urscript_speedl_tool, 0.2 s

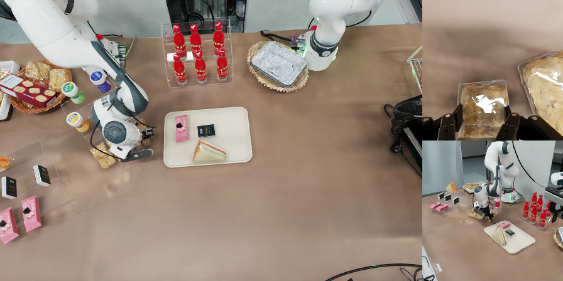R -353 1032 432, -9 94 33, -97 0 -25, 56. Camera 1054, -4 93 37, 100 4 0

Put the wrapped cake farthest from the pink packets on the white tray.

speedl(in_tool([-0.021, -0.009, -0.049, 0.00, 0.00, 0.00]), a=5)
rq_move(209)
